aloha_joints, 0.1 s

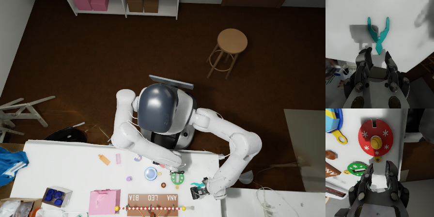R joints -135 108 149 -89 -139 4 -57, 263 127 49, -2 0 -100, -100 2 2, 35. L joints -70 -53 96 -110 -4 -31 -24, 351 369 45, 4 -7 -100, -87 -50 0, 34. Camera 328 77 1340, -31 -8 -95, -25 97 0
[-1.229, -0.923, 1.669, -1.924, -0.072, -0.549, -0.422, 0.28, -2.359, 1.884, 2.603, -1.548, -2.425, 0.073, -1.000, 0.29]

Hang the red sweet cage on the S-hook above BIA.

[-1.229, -0.923, 1.669, -1.924, -0.072, -0.549, -0.422, 0.29, -2.391, 1.885, 2.621, -1.540, -2.479, 0.054, -1.010, 0.28]
